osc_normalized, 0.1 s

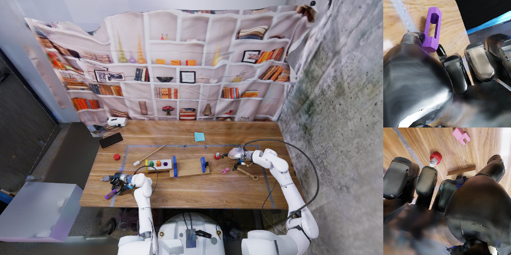R 513 -242 187, -17 30 -94, -87 -50 0, 91, tips 32 -116 241, 30 -226 240, 36 -146 143, 59 -145 137, 72 -151 119. L 405 510 28, -59 64 -50, 73 68 -1, 24, tips -42 156 223, -43 193 222, -21 159 126, 2 160 127, 18 171 111. Camera -65 37 1289, 62 -3 -78, -2 -100 2

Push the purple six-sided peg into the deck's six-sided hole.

[0.000, 0.000, 0.000, 0.000, 0.000, 0.000, -0.95, 0.000, 0.000, 0.000, 0.000, 0.000, 0.000, 0.000, 0.000, 0.000, 0.000, 0.000, 0.000, 0.000, 0.000, 0.000, -0.094, -0.003, 0.033, -0.042, -0.003, -0.035, 1.00, 0.000, 0.000, 0.000, 0.000, 0.000, 0.000, 0.000, 0.000, 0.000, 0.000, 0.000, 0.000, 0.000, 0.000, 0.000]
